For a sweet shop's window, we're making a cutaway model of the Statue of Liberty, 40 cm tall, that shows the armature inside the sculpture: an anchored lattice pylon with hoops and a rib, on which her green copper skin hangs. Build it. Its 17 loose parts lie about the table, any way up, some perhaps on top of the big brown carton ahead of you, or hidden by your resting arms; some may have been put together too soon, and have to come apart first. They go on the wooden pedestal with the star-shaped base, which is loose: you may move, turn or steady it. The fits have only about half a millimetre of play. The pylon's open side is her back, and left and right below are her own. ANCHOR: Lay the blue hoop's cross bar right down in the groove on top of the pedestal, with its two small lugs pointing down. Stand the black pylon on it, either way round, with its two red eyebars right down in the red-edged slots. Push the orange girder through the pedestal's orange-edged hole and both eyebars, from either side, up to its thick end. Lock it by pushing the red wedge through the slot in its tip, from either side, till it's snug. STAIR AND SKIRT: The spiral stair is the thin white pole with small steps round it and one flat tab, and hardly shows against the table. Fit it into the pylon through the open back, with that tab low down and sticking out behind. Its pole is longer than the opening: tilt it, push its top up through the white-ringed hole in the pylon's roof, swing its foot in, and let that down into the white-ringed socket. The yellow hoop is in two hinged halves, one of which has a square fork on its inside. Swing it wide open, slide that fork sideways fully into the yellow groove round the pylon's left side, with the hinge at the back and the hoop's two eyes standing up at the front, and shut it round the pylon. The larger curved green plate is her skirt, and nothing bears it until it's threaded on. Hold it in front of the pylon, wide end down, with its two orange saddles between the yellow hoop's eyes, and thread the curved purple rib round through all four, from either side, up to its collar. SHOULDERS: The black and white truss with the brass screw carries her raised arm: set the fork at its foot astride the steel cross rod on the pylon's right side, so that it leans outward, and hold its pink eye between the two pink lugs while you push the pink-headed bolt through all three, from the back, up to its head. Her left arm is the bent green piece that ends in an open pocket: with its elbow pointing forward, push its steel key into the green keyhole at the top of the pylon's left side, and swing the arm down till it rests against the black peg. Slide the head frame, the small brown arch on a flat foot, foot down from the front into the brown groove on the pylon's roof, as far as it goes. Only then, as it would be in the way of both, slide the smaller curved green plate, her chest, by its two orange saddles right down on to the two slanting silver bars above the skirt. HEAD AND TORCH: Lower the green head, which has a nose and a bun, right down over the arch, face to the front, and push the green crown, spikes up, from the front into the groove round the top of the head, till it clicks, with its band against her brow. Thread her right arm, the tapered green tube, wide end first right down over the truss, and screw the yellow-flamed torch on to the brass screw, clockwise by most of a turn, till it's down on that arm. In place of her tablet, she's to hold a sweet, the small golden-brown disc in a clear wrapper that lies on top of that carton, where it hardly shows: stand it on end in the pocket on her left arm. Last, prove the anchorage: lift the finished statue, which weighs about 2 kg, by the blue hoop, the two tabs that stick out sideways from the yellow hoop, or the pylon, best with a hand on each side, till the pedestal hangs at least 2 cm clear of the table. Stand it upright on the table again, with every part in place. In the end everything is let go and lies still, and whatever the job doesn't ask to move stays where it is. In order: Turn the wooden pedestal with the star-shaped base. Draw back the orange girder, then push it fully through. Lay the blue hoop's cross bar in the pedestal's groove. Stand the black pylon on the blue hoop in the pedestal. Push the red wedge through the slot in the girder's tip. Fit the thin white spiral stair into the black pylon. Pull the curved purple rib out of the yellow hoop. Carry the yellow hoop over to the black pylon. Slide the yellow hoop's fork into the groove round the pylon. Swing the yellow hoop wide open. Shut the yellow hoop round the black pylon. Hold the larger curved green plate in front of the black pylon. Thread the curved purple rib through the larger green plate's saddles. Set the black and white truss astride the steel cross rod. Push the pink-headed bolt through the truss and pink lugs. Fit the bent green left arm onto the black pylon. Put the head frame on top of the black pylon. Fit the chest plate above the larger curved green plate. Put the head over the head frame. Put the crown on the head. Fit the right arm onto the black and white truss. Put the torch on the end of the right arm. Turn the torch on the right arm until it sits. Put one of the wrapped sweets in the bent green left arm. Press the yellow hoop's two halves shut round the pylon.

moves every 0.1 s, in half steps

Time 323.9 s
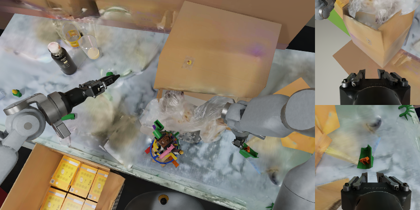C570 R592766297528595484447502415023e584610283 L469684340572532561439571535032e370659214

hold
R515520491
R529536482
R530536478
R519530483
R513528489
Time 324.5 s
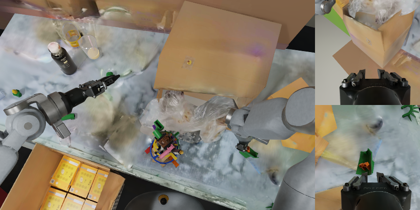C570 R597773294528595485447502415023e587615285 L469684340573532561439571535032e370659214

R511526491
R510518495
R508514495
R506514498
R504512498
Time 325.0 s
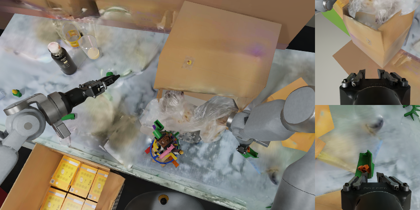C570 R599778293528595484447502415023e588619287 L469684340573532561439571535032e370659214

R504510500
R504510500
R504512498
R502510498e512510501
R502506500500500500476e512506499
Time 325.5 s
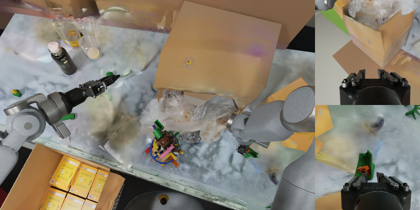C570 R600780293528595484447502415018e589621288 L469684340573532561439571535032e370659214

R500502500500500502476
R500500502500500500486
hold
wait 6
R498476500
R498454502
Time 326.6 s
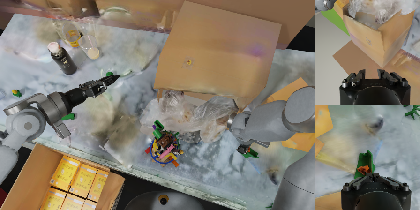C570 R600778293528595484447501415003e590619286 L469684340573532561439571535032e370659214

R490436507499506508497
R486430505497514514497
R495454508501510508497
R491456509499514512497
R480442503493522521497e513458461
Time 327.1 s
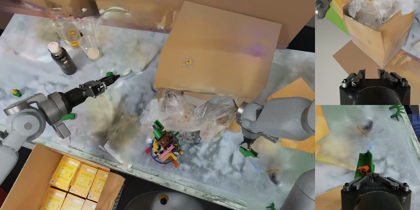C570 R595764292515596477438491422003e594608278 L469684340573532561439571535032e370659214

R491456515499516514497e498466474
R491456517499516514497
R478444506494522523497
R479432518496528524497
R479432516496528524497e512472465
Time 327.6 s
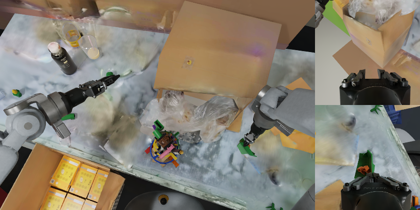C570 R589750294491595472427474437003e599601269 L469684340573532561439571535032e370659214

R479432516496528526497e502474470
R483432515494528525497
R481432515494528525497
R479432516496528526497
R477432514496528526497e500484478
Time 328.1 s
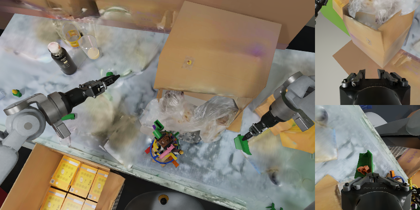C570 R582733297461588472423452459003e603596261 L469684340573532561439571535032e370659214

R479432512494528525497e489482485
R479436514494528523497
R471438516494528525497
R461446519494526527497e496494496
R454452523494526525497e484494505
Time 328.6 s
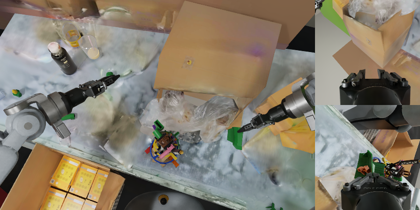C570 R572717301435573480429432481003e603594258 L469684340573532561439571535032e370659214

R473474514495516512497
R465480515495514512497
R446476524495518518497
R445478522495516518497e487500511
R445482520495516516497e481502515
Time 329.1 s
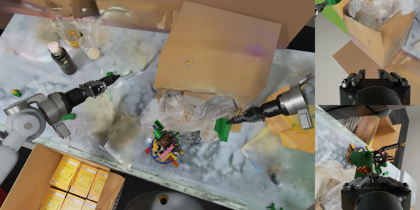C570 R561710307423562488438422495003e601594260 L469684340573532561439571535032e370659214

R441484522495516514497
R437486523493516517497
R459492513495510510497
R459492513497510510497
R446486524497514514497
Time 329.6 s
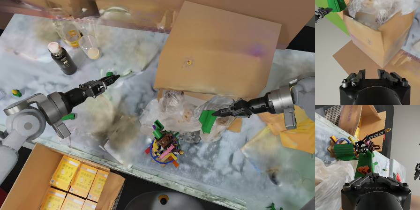C570 R547706314414552498448415505003e598595263 L469684340573532561439571535032e370659214

R435486523493514517497
R457492513495510510497
R457492513497510510497
R446486524495514514497
R436486525495514516497e499510512
